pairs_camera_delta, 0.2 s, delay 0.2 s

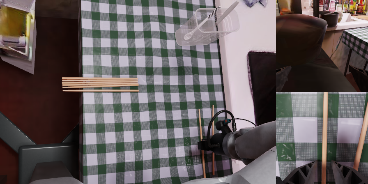R 224 176 943, -31 15 94, 95 -1 32, 19. L -582 18 527, 20 -83 53, 91 36 21, 83. Camera 857, 31 -15 -94

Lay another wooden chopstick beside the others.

R: position x=+0 y=+0 z=+3 grip=-19
